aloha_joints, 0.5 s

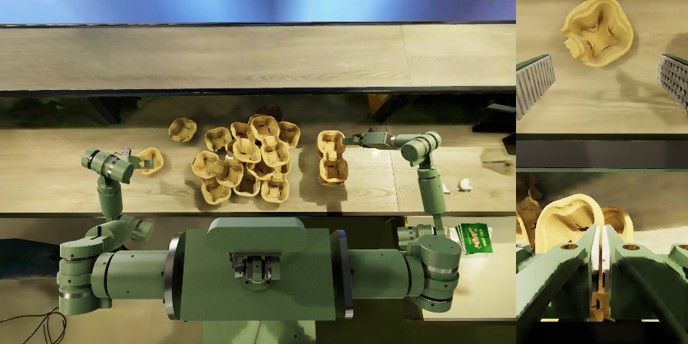R joints 127 -67 73 93 54 -88 -147, 513 -348 114, 37 51 -78, -2 -83 -55, 2. L joints -109 -87 109 -139 -5 139 -23, 400 434 161, 32 0 -95, -1 -100 0, 85. Camera -40 -5 1270, 35 0 -94, 0 -100 -1
[-1.901, -1.512, 1.899, -2.430, -0.090, 2.418, -0.394, 1.00, 2.209, -1.178, 1.277, 1.624, 0.939, -1.528, -2.569, 0.02]

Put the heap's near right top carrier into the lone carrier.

[-1.901, -1.512, 1.899, -2.430, -0.090, 2.418, -0.394, 1.00, 2.154, -1.186, 1.277, 1.587, 0.915, -1.456, -2.620, 0.01]
